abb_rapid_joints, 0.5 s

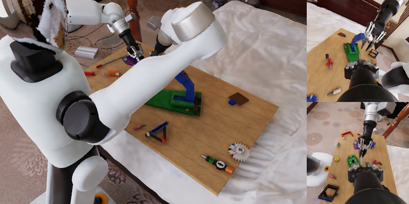R joints -113 -69 79 91 78 -19 -39, 503 61 314, 9 48 -87, 98 12 17, 29. L joints -39 -35 79 -83 -72 29 60, 502 111 270, -5 -76 -65, -91 -23 34, 21. Camera -198 -616 1003, 52 49 -70, 69 -72 0
T_ROB_R: MoveAbsJ [-113.4,-68.5,79.4,91.4,78.2,-19.2,-39.2], vmax, fine, tool0;
T_ROB_R: g_MoveTo 29.0;
T_ROB_L: MoveAbsJ [-38.8,-35.3,79.4,-82.8,-71.7,29.0,60.0], vmax, fine, tool0;
T_ROB_L: g_MoveTo 21.3;

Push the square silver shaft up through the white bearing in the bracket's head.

T_ROB_R: MoveAbsJ [-117.8,-71.6,79.5,90.2,78.3,-18.7,-35.5], vmax, fine, tool0;
T_ROB_R: g_MoveTo 28.3;
T_ROB_L: g_MoveTo 0.0;
